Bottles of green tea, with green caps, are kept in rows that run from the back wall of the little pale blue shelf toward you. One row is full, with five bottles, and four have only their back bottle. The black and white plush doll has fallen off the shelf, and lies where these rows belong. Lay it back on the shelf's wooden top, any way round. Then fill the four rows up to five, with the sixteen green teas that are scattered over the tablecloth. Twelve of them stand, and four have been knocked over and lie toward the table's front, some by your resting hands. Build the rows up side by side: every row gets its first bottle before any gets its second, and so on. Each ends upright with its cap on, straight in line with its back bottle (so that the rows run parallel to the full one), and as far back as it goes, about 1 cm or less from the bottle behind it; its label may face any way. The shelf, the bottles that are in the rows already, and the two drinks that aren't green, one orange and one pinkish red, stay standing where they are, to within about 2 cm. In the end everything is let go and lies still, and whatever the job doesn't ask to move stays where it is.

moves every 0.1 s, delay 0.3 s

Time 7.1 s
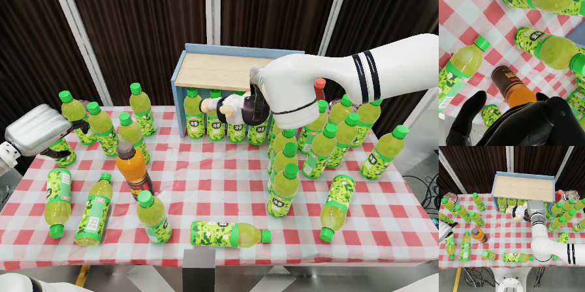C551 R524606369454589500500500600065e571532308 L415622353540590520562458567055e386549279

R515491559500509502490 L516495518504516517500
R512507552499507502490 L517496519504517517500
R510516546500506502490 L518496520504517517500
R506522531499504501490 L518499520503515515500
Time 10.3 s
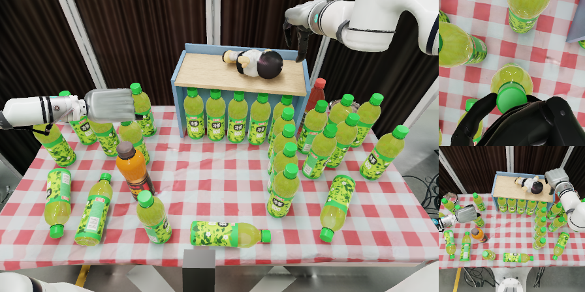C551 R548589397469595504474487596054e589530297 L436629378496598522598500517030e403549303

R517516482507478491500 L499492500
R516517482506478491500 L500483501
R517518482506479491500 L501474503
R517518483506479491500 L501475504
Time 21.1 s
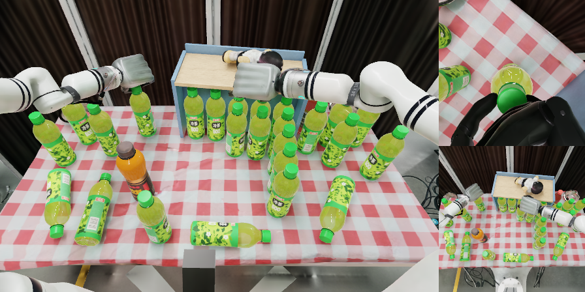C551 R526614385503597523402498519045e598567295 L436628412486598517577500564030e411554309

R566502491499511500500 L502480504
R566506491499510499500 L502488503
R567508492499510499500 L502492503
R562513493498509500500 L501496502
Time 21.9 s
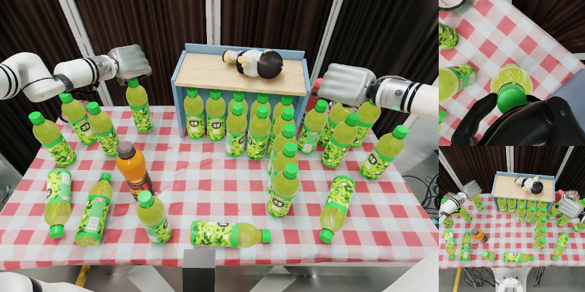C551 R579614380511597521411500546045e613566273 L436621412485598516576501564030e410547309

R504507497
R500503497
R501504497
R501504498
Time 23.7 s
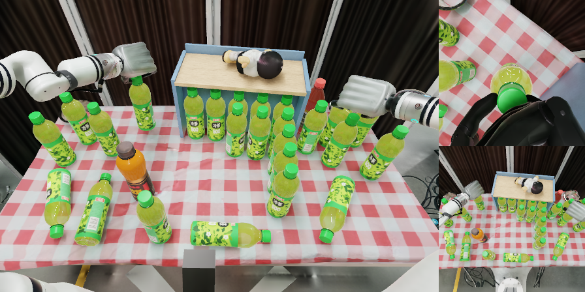C551 R591621379512597520413500549046e612571272 L442616408482597519578502563030e407544306

R501508501 L537494471
R500509500 L550497473
R500504501500500500460 L552505481500500499490
R500500501500500500460 L555510488
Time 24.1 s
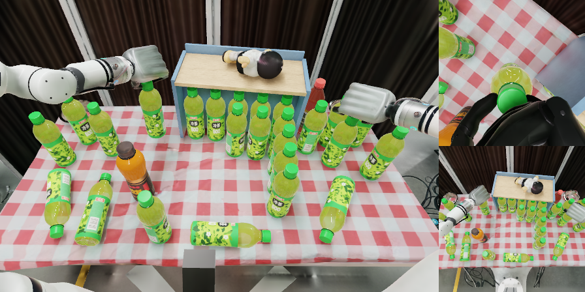C551 R594627380511597520413500550046e610574274 L453613396485597517579502562030e408536304

R500499501500500500476 L556516494
R500499501500500500476 L556521497500502499490
R500495501500500500476 L546520501
R500491500 L538517501
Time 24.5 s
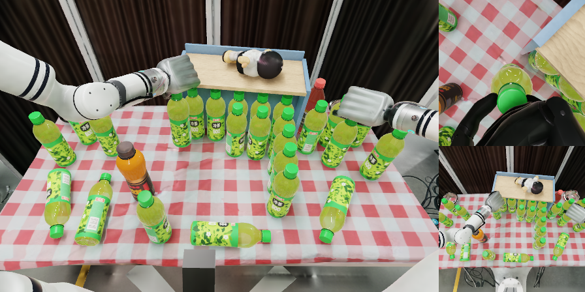C551 R594629380511597519413500550029e609575274 L475615389485597517578501562030e423532312

R500482501 L525513502
R501474502 L517510502
R501476503 L507505502
R501482503 L502502500
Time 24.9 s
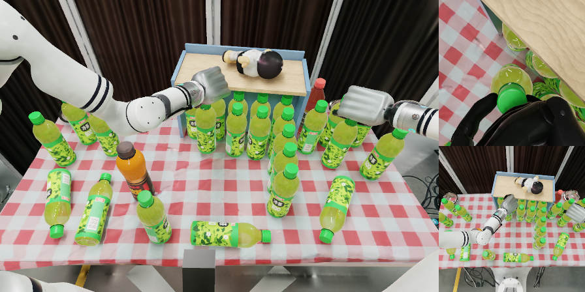C551 R593627379511598518413500550029e610574274 L492623389486598517579500561030e437539317

R501488503
R501492503
R500494502
R500494502
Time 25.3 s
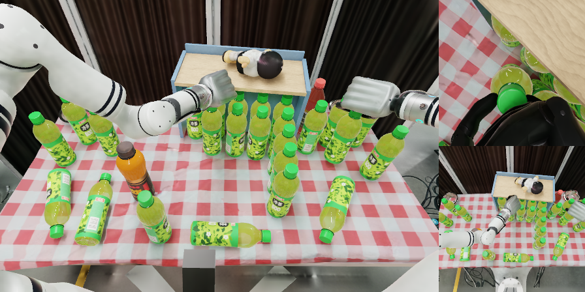C551 R593621379511598518413501550029e611570273 L496625390487598517579500561030e441541318

R501494503
R501494503
R500496502
R499497501
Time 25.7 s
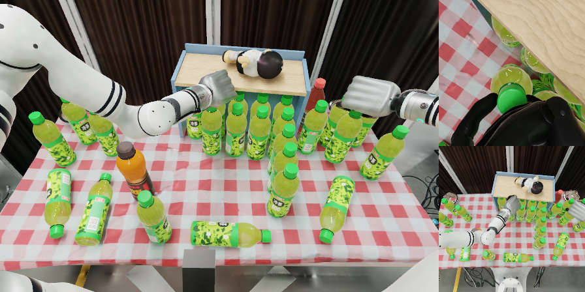C551 R593621379511598518413501550029e612570273 L495625390486598518579500561030e441541318

hold
hold
hold
hold
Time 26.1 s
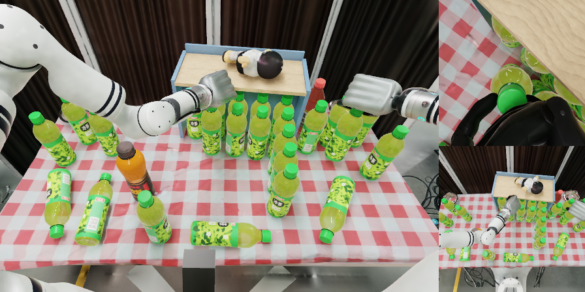C551 R594620380511598519413500550029e612570273 L495625390486597518579500561030e440542318

L500500501500501500490
L501501502500503500490
R496494498 L502503502500504499490
R493487496 L503503503501506499490
R485471491500498499490 L502505504501507499490
R479460486 L502506504500506499490
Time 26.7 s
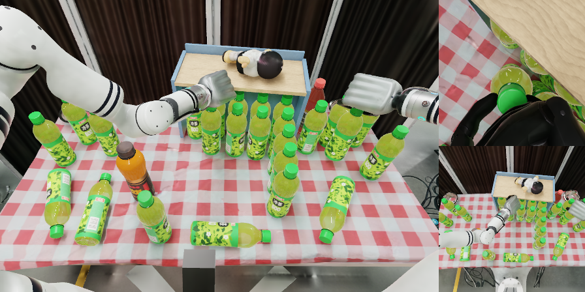C551 R593619380511598519413500550029e612569272 L495625390487597518581500559030e439542318

R473451484501497499490 L502507502500505499490
R471448485501496499490 L502507501500504500490
R469446489501497499490 L501504500500502500528
R467447491501497498490 L501501499499500500528
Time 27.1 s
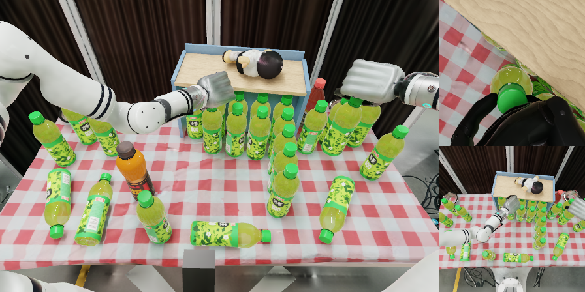C551 R585606375510598519412500548029e615560267 L496627392490597520585498552030e435546318

R464449495502496498490 L500494497499500500518
R460451498502496499490 L499489494499500500506
R452460500501497499490 L492480479499504500500
R446468501501497498490 L485474465498508500500
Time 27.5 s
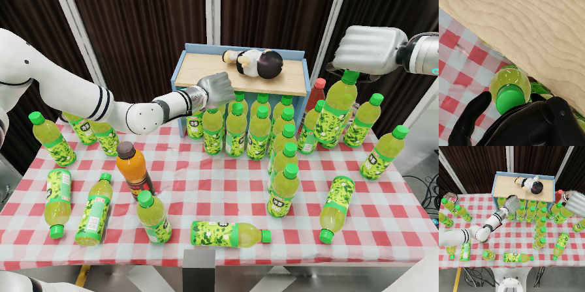C551 R571584370509598519410500544029e615543265 L496627393490597522587498550045e433547317

R443487501501496498490 L477476455499511501500
R442502501502496498490 L473482448499514501500
R442516500501496499490 L472492443499516501500
R443522501502496499490 L470498444500517502500
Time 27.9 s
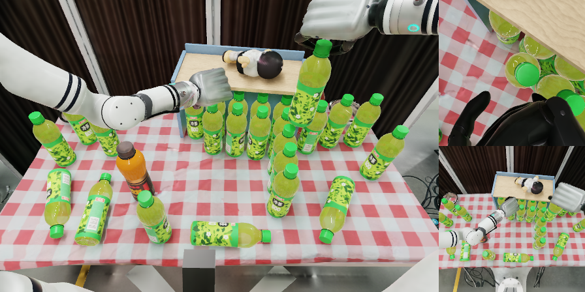C551 R550570369507598519408499539029e610529269 L493618382492597522590498543046e424538313

R446528502502497499490 L470502442499518502500e463488465
R446530502502496499490 L469503443501519503500e476481469
R447532503502496499490 L470505442502519504500
R447534504501496499490 L471507441500518503500
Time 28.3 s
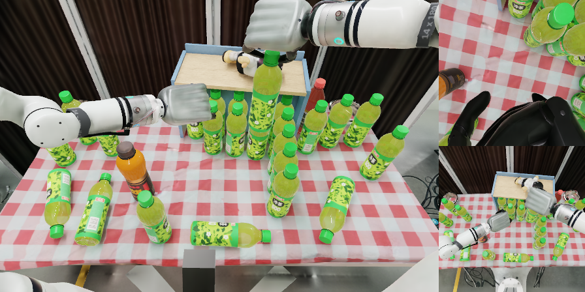C551 R525576368507598520406500534029e600523281 L483613359499598522598497521046e405532301

R448537505501497499490 L474511445499515502500
R449538508501497500490 L476515450500512501500
R452540514501497500490 L482514466499508501500
R455542519501497499490 L488512478498504501500
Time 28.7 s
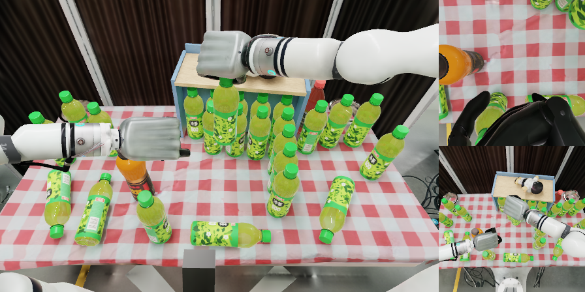C551 R502590368506598520404500529029e584523296 L472614336502597523600499494046e398526291

R464544528502497499490 L495507490
R471545535502497500490 L497505496
R485540538501498500490 L499503499
R494533536 L499503499
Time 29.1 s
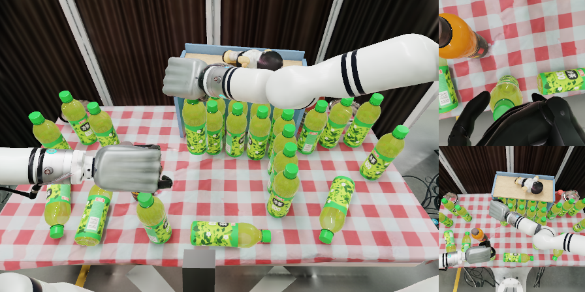C551 R483607374505598521403500524029e568536309 L466618324504597523599500483046e395526288

R500524527 L499503499
R502518517 L499503499
R500509506 L499502499
R500504501 L499502499
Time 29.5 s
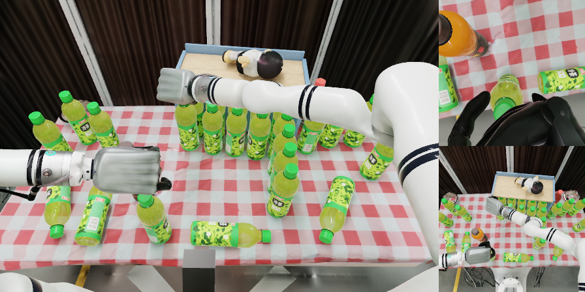C551 R477621388505597523402500521029e563564313 L466618324504597523599500483046e395527287

hold
hold
hold
hold
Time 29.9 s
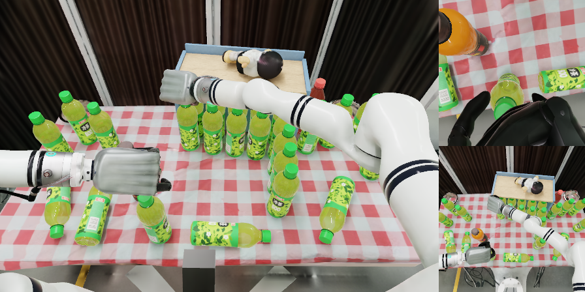C551 R477624391504598522402499522029e561573311 L466619323504597522599500484046e395527288

hold
hold
hold
hold
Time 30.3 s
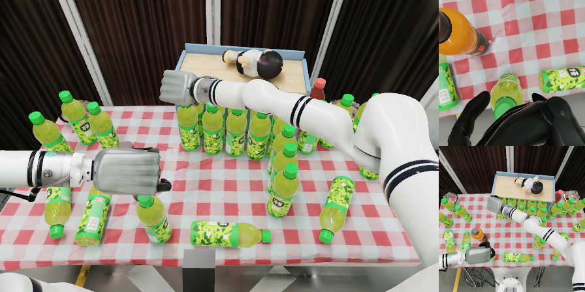C551 R477625391505597522402500522029e561574311 L466619323504597522599500484046e395527287

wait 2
R501502501 L498501496
R502504502 L496503491
R503507502498500501490 L494509485
R502510501 L493514482500502500500
R501509500 L495516486
R500507499 L498515492
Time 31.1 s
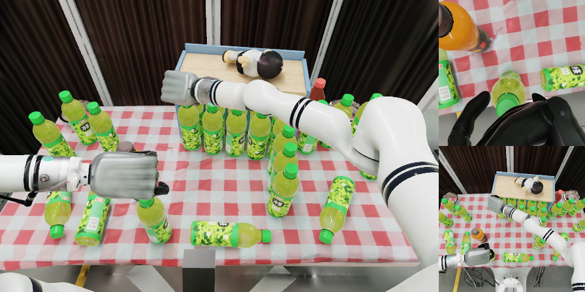C551 R478626392505597523402500522029e561575310 L464621321503597522599500484046e394528287

R499503499499499501528 L500512496
R499501498499499501528 L499510498
R499493496499500501517 L500505500501500500460
R501489492499500500506 L500501500501500500460
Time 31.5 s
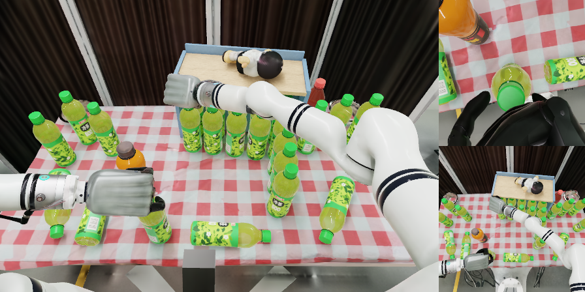C551 R478629393504598522402500522029e560578309 L462627316504598522599500483046e392533286

R510483477 L501499500500500499476
R517482461 L501499500500500500476
R530495453503497495500 L501495500500500500476
R539505450501498496500e525446494 L501492500
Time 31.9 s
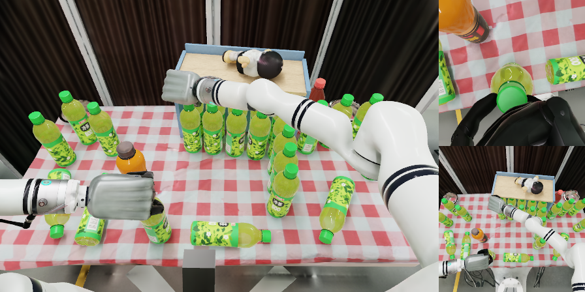C551 R478624390501598519403496523045e563573310 L462629316504597522599500483029e391535286

R544518450 L501483501
R543522453 L503475501
R544528454498502499500 L503477501
R542529455498502500500 L503482501
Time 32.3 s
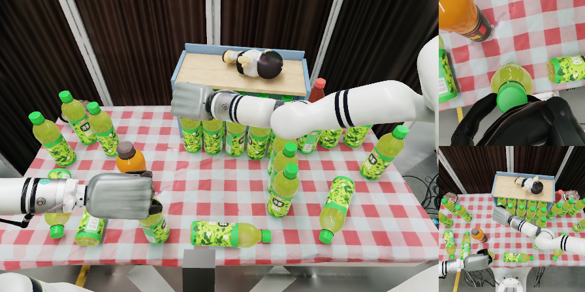C551 R488621371502598522402498520045e575550310 L461627316502598521599501484029e391533286

R541529454497503500500 L503489501
R541528454497503499500 L504493501
R540527452497504499500 L504496501
R540525451498505499500 L504496501
